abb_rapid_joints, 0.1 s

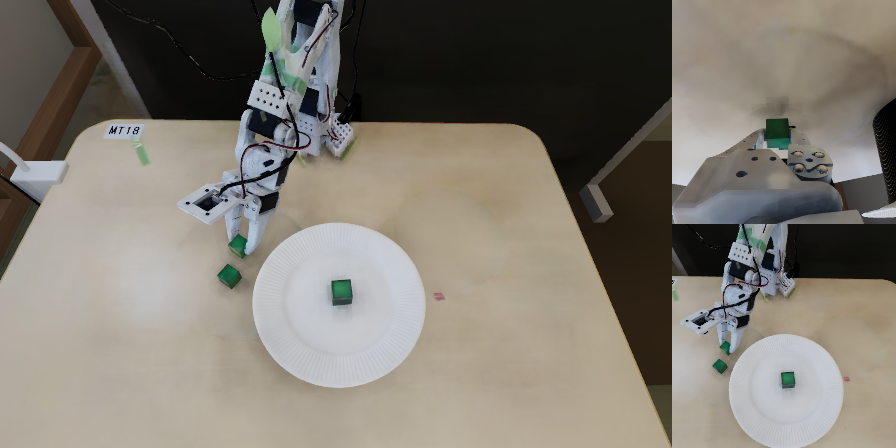R joints 29 -17 56 15 86, 198 -103 31, 50 -28 -82, 57 82 6, 19. Camera 441 -11 456, -54 6 -84, 5 100 4
MoveAbsJ [28.6,-16.8,56.2,14.7,86.0], vmax, fine, tool0;
g_MoveTo 18.9;

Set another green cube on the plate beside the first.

MoveAbsJ [23.8,-28.3,44.5,36.8,87.7], vmax, fine, tool0;
g_MoveTo 0.0;
